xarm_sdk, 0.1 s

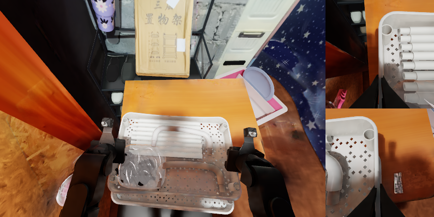R 347 -227 135, 61 -5 -79, -9 -100 -1, 4. L 375 182 136, 61 -4 -79, -7 -100 0, 3. Base. Camera 216 24 649, 50 -1 -86, 0 -100 1
right.set_servo_cartesian([346.5, -227.1, 134.9, -179.4, -37.7, -5.8])
right.set_gripper_position(34)
left.set_servo_cartesian([375.2, 181.8, 135.7, 179.9, -37.5, -3.9])
left.set_gripper_position(28)
base.move(0.0, 0.0, 0.0)

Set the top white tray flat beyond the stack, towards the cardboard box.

right.set_servo_cartesian([374.9, -229.9, 132.5, -179.7, -37.9, -5.5])
right.set_gripper_position(0)
left.set_servo_cartesian([403.7, 179.0, 132.0, 179.7, -37.5, -3.9])
left.set_gripper_position(0)
base.move(-0.2, 0.0, 0.0)
